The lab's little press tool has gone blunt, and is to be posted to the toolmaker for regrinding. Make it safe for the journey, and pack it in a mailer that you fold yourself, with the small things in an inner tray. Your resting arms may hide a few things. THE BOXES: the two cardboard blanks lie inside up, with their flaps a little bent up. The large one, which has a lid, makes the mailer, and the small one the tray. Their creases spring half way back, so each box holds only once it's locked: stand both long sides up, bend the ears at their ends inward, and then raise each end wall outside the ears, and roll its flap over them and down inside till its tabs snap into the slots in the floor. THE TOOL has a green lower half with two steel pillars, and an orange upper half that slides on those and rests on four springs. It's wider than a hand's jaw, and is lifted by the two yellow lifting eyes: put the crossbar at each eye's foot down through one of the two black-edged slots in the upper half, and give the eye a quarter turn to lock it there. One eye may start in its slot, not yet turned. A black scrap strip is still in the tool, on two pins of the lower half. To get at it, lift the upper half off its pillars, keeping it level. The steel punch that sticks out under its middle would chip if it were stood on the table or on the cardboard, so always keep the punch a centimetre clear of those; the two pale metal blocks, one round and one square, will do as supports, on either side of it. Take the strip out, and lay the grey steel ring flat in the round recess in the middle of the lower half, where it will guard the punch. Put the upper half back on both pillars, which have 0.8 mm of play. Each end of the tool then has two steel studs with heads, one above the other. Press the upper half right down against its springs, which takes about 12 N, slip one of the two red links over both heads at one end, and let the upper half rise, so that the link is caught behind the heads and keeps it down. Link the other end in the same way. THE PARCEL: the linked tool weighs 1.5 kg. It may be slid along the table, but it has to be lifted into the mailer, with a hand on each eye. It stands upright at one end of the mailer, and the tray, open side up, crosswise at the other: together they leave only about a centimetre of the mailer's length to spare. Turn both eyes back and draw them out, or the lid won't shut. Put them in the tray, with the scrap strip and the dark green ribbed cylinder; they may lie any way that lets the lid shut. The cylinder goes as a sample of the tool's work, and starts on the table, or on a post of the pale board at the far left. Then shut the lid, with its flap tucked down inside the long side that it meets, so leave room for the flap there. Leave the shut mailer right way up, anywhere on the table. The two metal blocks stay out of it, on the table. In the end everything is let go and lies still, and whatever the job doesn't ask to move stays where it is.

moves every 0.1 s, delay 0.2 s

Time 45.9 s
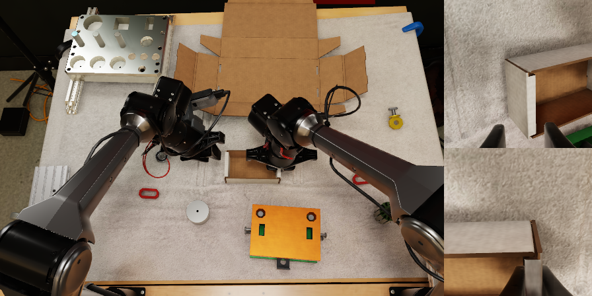C568 R515706319500600500600500497008 L479691321547588497588453496024

R493463493 L463504498504512508524
R483459485 L459505498504513509505
R474461478500500504493 L458505497504514509500
R471467474500500504493 L460505497504514509500
R469471471499500504493 L459505497504514510500
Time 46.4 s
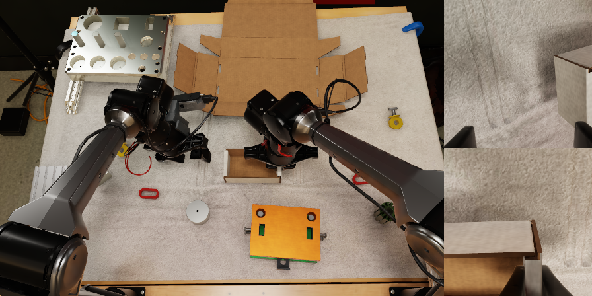C568 R513696315503600500600497497008 L466692320540591494590460481062

R468474469499500504493 L459505498504514510500
R467475468499500504493 L459505498504514510500
R466477467499500504493 L458505498504514510500
R466478466499500504493 L458505497504515510500
R467480467499500504493 L459505497504514509500
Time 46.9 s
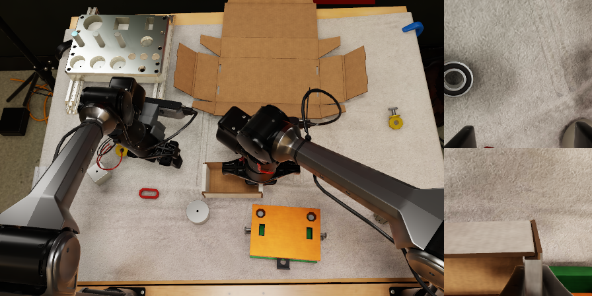C568 R502689304503600501600497497008 L450693320529596493588471462062

R466487466498500504493 L459505496504514509500
R466495465498500503493 L458506495503514510500
R466501466498500503493 L459507494502514510500
R467506465497500503493 L459508493502514510500
R467509466497500503493 L458508493502514510500
